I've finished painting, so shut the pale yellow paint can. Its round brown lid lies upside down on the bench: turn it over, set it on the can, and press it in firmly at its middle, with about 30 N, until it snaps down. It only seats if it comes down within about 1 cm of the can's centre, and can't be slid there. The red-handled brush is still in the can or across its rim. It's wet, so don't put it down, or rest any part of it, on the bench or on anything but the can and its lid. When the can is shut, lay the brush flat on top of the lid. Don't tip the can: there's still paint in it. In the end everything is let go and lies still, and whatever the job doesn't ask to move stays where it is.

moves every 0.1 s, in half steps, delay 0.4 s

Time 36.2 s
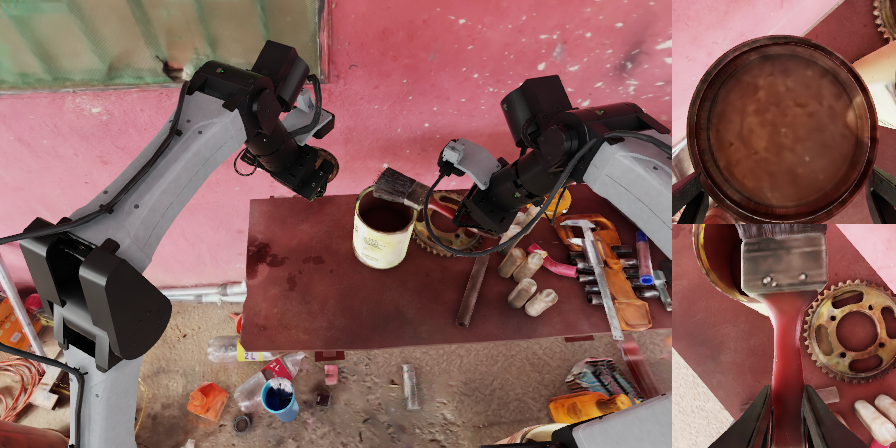C557 R550629339467592521559503580020 L485631360520593532581502442095

R531464523515500509490 L524540504491498504500
R515464519513500509490 L522542505491496506500
R505464517513500509490 L524538504493496506500
R503466518513502509490 L528534503495498505500
R503466518513502509490 L525534502495498505500
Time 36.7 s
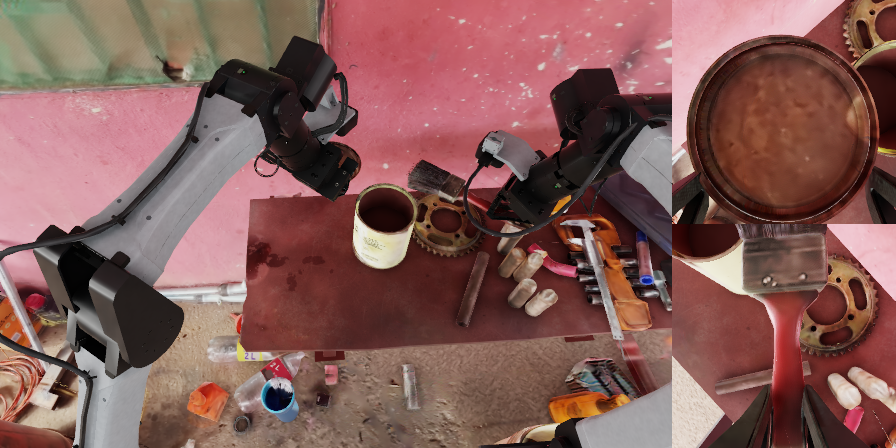C557 R563628342469593521562503578020 L494626358523591535581502441095

R503466518513504509490 L521536503493498506500
R502470514510502508490 L520538505493498506500
R500478508508502506490 L520538505493498506500
R499484504507502502490 L520538505493498506500
R499490502 L514536505493498506500
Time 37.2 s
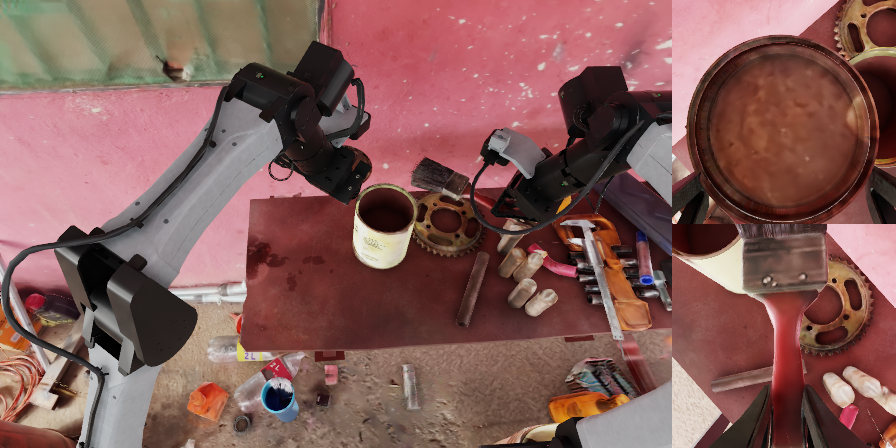C557 R565627343468592522561503579020 L498627357523591535581502442095

R499492498 L508536506495498505500
R499492496 L504536507495498505500
R499494498 L502536508495500505500
L502536506493500506500
L502538506493500506500
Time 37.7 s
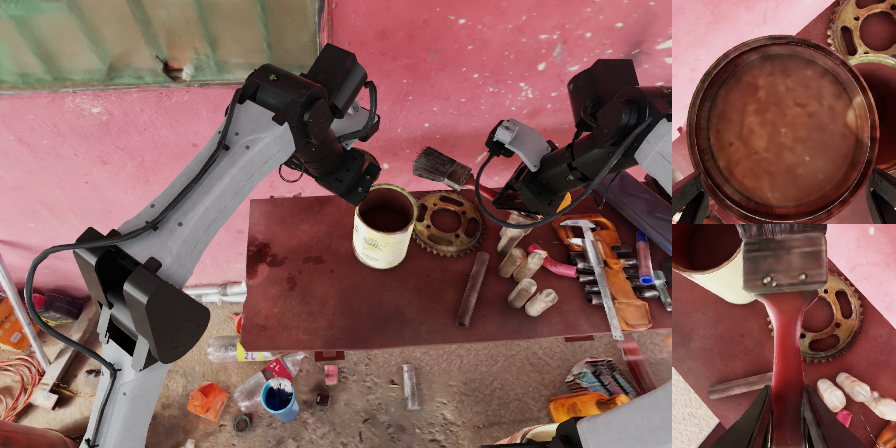C557 R565625344465590525562502579020 L502627356523591534581502442095

L502534506495500505500
L501522504
L501508502
hold
hold
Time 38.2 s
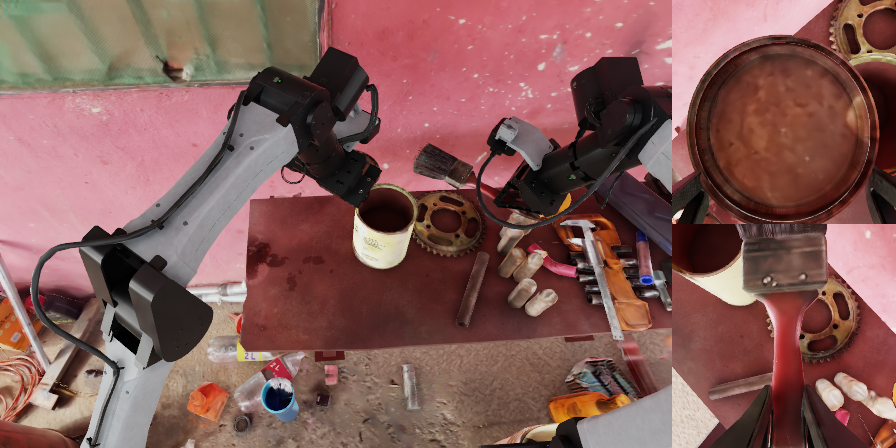C557 R565624344465590527562501578020 L502630357521592533582502442095

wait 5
L518502489
L535502476
L556504463
L564506459
L546504471
L536498480499494498500
